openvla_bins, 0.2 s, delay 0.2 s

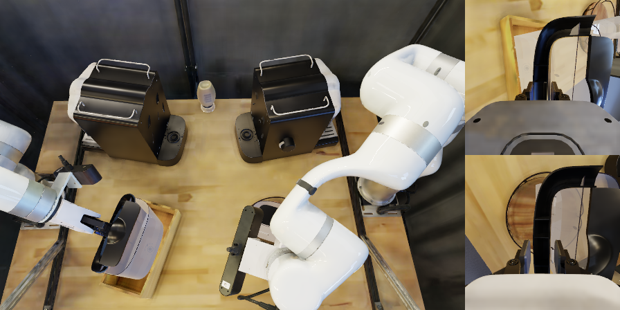R 112 228 739, 7 13 99, 30 -95 10, 32. L -318 198 811, 57 49 66, 78 -6 -63, 27. Camera 1004, 0 -43 -90

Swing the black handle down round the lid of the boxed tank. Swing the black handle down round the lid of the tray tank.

129 129 131 128 127 128 36 127 127 127 129 122 131 38
